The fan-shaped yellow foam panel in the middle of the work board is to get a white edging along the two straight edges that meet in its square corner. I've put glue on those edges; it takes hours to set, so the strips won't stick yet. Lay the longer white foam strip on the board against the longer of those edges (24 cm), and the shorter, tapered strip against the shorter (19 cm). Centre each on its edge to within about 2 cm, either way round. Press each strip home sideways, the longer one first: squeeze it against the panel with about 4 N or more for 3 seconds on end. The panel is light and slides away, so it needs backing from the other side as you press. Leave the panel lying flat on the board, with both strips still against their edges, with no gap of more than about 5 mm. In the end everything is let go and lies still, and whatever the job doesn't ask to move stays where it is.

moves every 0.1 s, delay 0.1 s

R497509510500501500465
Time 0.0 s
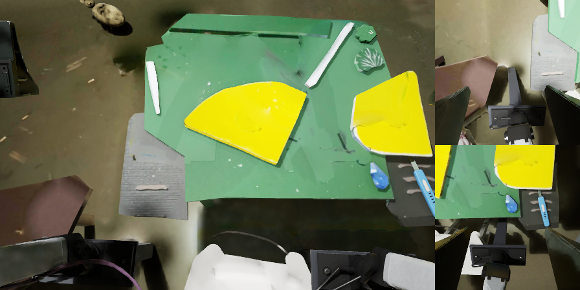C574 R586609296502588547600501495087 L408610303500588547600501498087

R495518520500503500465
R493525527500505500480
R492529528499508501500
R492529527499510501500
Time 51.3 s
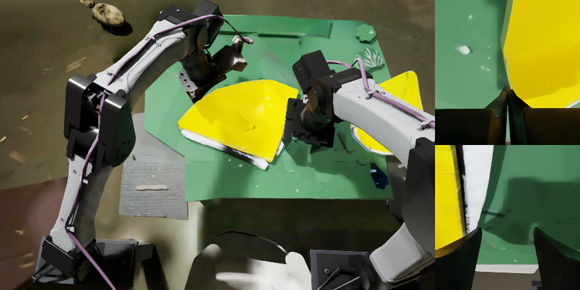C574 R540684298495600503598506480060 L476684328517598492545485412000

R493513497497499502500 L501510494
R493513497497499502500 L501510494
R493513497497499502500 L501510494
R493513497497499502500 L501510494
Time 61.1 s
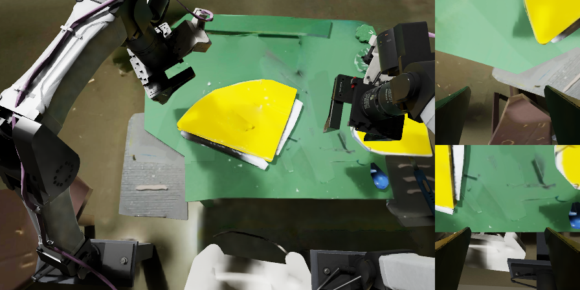C574 R559656298490597522597514482086 L457655326517598507546498411085

hold
hold
hold
hold
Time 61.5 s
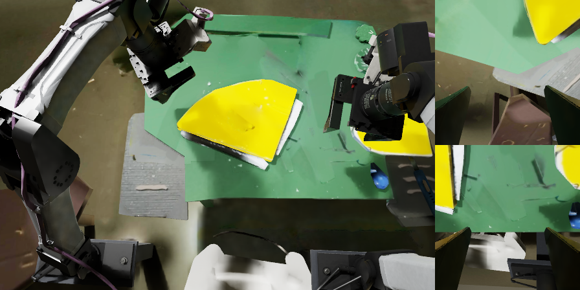C574 R559656298490597522597514482086 L457655326517598507546498411085

hold
L501502499
hold
hold
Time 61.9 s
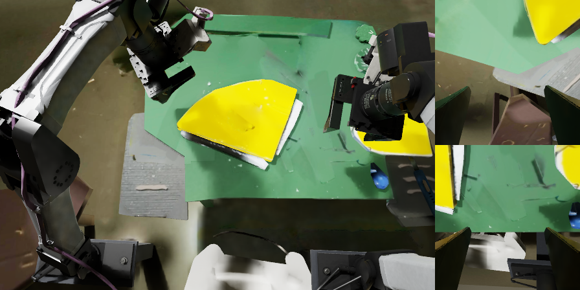C574 R559656298490597522597514482086 L457655326517598507546498411085

hold
hold
hold
hold
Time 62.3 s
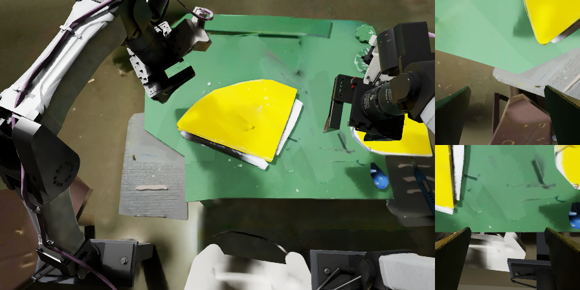C574 R559656298490597522597514482086 L457655326517598507546498411085

done
